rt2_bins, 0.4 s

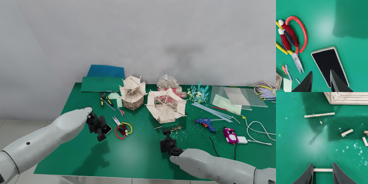R 551 -114 14, 70 14 -70, 19 -98 -1, 30. L 581 283 122, 15 -17 -97, -44 87 -22, 27. Base. Camera 159 59 909, 69 0 -73, 0 -100 0

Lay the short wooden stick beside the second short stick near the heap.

0 131 106 137 126 134 137 198 128 128 128 128 128 128 177 128 128 128
